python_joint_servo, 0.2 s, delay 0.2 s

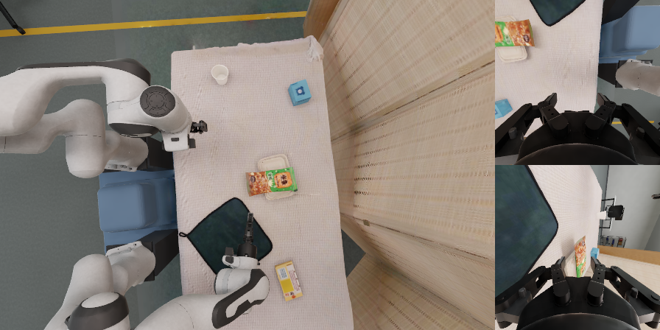R joints 1 19 -3 -134 87 118 71, 512 -90 121, 20 87 -45, 4 45 89, 54. L joints -1 -40 1 -154 1 112 45, 322 253 296, -4 1 -100, -100 1 4, 85. Camera 508 61 1140, 1 7 -100, 100 -9 1
right.servo_j([0.010, 0.335, -0.047, -2.343, 1.513, 2.056, 1.245])
right.gripper.move(0.054)
left.servo_j([-0.017, -0.699, 0.012, -2.686, 0.019, 1.946, 0.783])
left.gripper.move(0.085)

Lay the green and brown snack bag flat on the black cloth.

right.servo_j([0.007, 0.378, -0.029, -2.334, 1.612, 2.053, 1.244])
